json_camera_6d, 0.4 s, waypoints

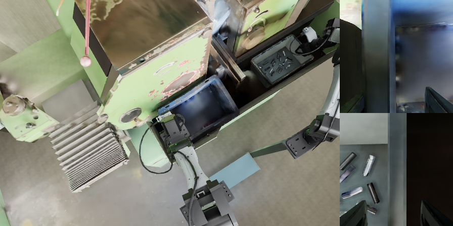R 718 -351 1257, -20 -6 98, 85 -51 15, 53. L 9 69 983, -13 -21 97, 86 -52 1, 53. Camera 1274, -10 -25 -96
{"right": {"position": [0.718, -0.351, 1.257], "rotation": [-0.491, -0.858, -0.154, 0.847, -0.511, 0.146], "gripper": 0.053}, "left": {"position": [0.009, 0.069, 0.983], "rotation": [-0.500, -0.830, -0.245, 0.855, -0.518, 0.008], "gripper": 0.053}}

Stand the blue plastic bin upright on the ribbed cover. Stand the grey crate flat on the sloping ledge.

{"right": {"position": [0.720, -0.352, 1.271], "rotation": [-0.488, -0.862, -0.140, 0.854, -0.504, 0.127], "gripper": 0.052}, "left": {"position": [0.006, 0.070, 0.997], "rotation": [-0.507, -0.830, -0.233, 0.852, -0.524, 0.015], "gripper": 0.052}}
